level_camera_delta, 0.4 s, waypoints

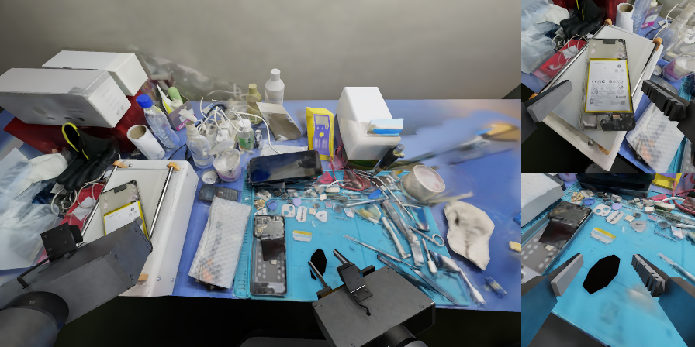R 118 428 39, -28 68 68, 93 1 37, 54. L -251 303 67, -34 72 60, 87 1 49, 78. Camera 466, -3 86 51, 100 3 0

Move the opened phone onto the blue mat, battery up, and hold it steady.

R492520497500500500498 L499525502500500500500
